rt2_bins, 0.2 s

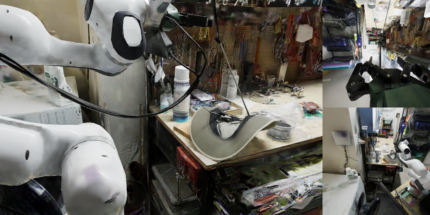R 463 -26 463, 88 -47 -13, 47 88 2, 88. Camera -291 -325 504, 80 47 -37, 51 -86 0

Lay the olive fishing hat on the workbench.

0 125 130 129 128 128 128 0
